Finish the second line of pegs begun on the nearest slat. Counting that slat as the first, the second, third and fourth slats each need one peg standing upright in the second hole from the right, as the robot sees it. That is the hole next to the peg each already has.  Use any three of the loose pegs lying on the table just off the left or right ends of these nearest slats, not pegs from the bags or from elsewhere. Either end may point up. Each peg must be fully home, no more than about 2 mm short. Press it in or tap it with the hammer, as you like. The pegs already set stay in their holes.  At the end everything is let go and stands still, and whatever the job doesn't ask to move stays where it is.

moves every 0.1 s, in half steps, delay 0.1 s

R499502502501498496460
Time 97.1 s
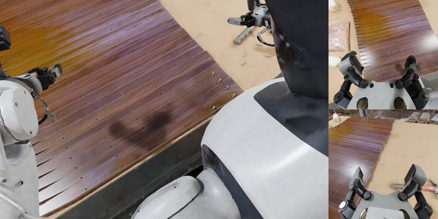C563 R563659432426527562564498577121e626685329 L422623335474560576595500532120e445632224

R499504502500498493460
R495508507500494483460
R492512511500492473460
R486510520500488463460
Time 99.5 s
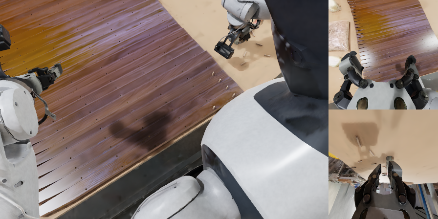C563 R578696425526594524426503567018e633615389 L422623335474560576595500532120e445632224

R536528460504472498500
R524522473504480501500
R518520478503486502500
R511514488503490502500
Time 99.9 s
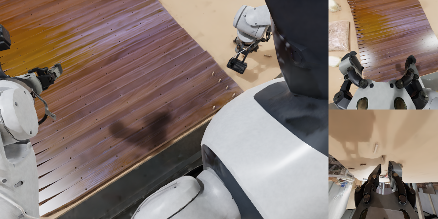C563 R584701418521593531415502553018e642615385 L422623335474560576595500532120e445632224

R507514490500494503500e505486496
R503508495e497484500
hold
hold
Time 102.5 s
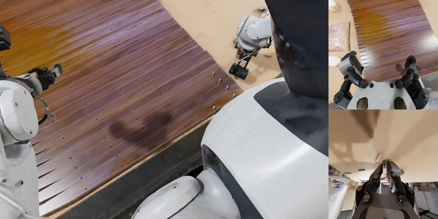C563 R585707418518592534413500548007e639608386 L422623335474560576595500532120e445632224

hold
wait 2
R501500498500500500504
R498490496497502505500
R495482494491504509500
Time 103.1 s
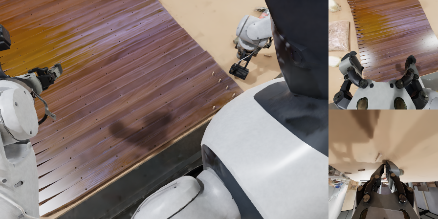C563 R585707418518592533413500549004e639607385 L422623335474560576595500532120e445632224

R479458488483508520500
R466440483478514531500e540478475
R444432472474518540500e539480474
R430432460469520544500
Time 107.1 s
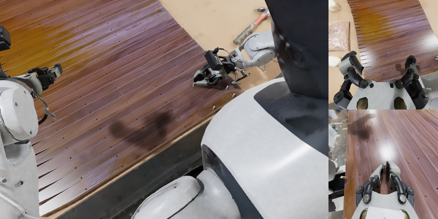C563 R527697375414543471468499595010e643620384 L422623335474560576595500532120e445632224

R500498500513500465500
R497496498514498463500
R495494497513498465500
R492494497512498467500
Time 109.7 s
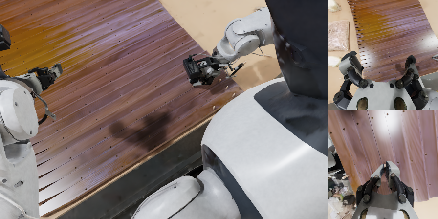C563 R527700375447583482466499594005e631611390 L422623335474560576595500532120e445632224

R514468508504496491510
R527444514509494484500
R561442541520488472500
R603458562526482457500
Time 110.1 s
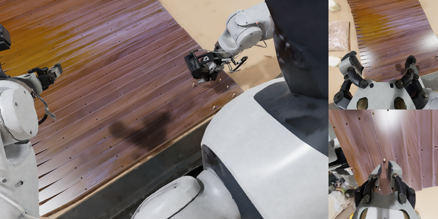C563 R533694378457589484463499593017e632608389 L422623335474560576595500532120e445632224

R620482576529482452500e527488487
R623500579529482452500e523504492
R621520575527482453500
R622530573528482451500
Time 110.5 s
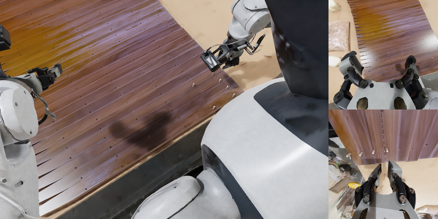C563 R559692393493600501449496586017e636604386 L422623335474560576595500532120e445632224

R606542561524484456500
R585550546520486462500
R554544524513490472500
R530536509506494482500
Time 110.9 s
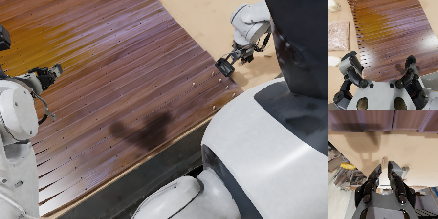C563 R578701405521596518439498579017e635605387 L422623335474560576595500532120e445632224

R511518505503498492500
R504506501e489488502
Re492486501
hold
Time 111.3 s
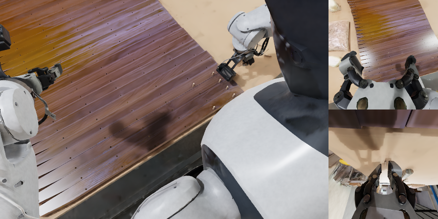C563 R581704406526594521438500578017e631605389 L422623335474560576595500532120e445632224

hold
hold
R499506502499506502500
R499510502499510502500
R500514500498506499495
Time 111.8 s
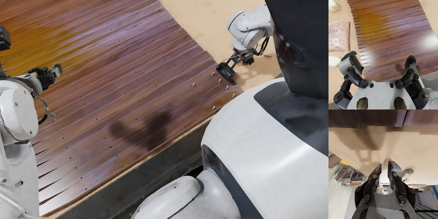C563 R581705406526594520440500580017e631604389 L422623335474560576595500532120e445632224

R498514499498502499495e478486504
R498510499500500500495e479480502
R502504504
R500502503501500498493
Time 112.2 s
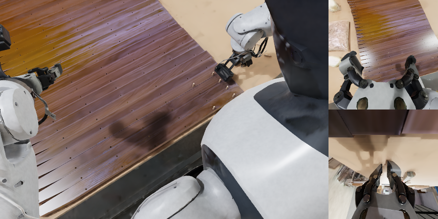C563 R581707406527595519441501581012e628603389 L422623335474560576595500532120e445632224

R502500501500500500495
R503500500500500500495
hold
hold
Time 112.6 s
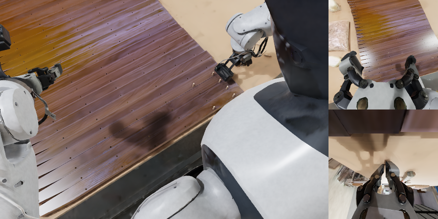C563 R581707406527594519442500581004e628602389 L422623335474560576595500532120e445632224

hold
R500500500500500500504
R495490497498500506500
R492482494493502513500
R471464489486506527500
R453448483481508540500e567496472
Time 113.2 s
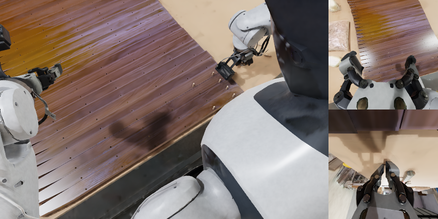C563 R579705405521597515442500582004e632602388 L422623335474560576595500532120e445632224

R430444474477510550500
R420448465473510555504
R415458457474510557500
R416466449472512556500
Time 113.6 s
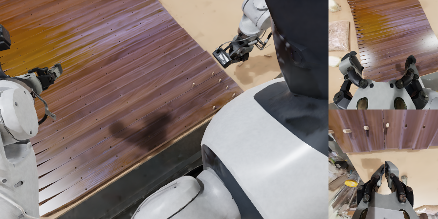C563 R565695398485599496448495586000e644603382 L422623335474560576595500532120e445632224

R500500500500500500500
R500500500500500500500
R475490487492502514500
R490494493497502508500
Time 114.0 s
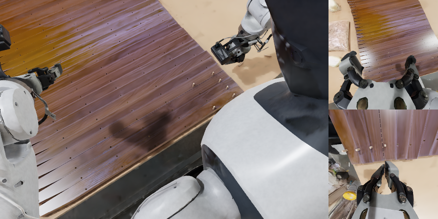C563 R558692394471595490451494587000e648606381 L422623335474560576595500532120e445632224

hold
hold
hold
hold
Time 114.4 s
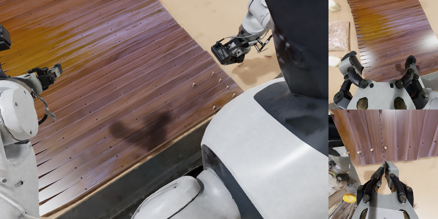C563 R558692393469594489452494587000e648606380 L422623335474560576595500532120e445632224

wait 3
R519496511507494487518
R538490520515488476518
R558506532525482461513
R575526539529478452500
R572546534529478449500
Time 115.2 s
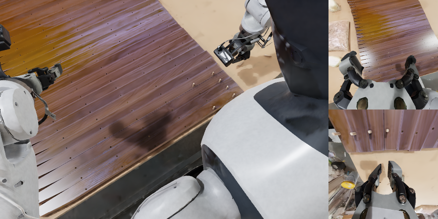C563 R567693399491600501443494582017e645603382 L422623335474560576595500532120e445632224

R564556531529478449500
R541552515520482462500e440504528
R522542504510490475500e450510521
R507522500505496489500
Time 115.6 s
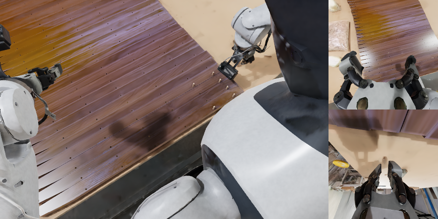C563 R578702405519596520431499572017e634601387 L422623335474560576595500532120e445632224

R504508501
hold
hold
hold
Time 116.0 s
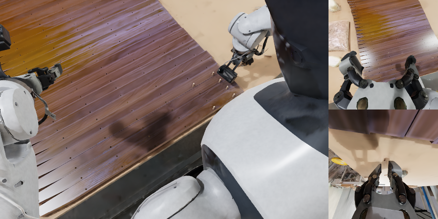C563 R578704405521595522430499571017e631602388 L422623335474560576595500532120e445632224

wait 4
R500506500498498499500
R498510499500496497500
R497508500
R499508502
R499510502
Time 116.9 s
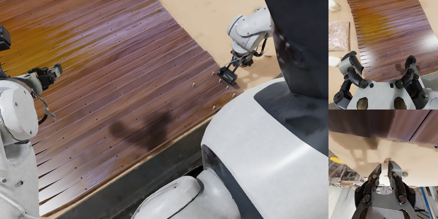C563 R579705405523595522429501570017e629602389 L422623335474560576595500532120e445632224

R500508500
R500506500e490490500
R499506502e489490502
R500500500
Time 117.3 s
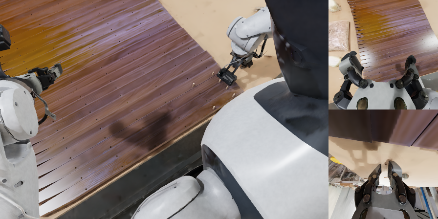C563 R579707404522595522429501570018e628602389 L422623335474560576595500532120e445632224

R500500500
R500498500
hold
R498500499500500500494
R498500499500500500494
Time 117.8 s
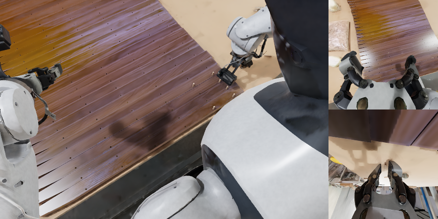C563 R579707405523595522429501570017e628601389 L422623335474560576595500532120e445632224

R500500500500500500491
R500500500500500500492
R500500500500500500494
R500500500500500500495
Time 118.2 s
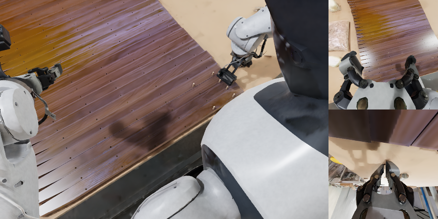C563 R579707404523595522429501570004e628601389 L422623335474560576595500532120e445632224

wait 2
R500500500500500500504
R497490498495500507500
R493480495492502511500
R481456489484508526500
R466436478478512538500
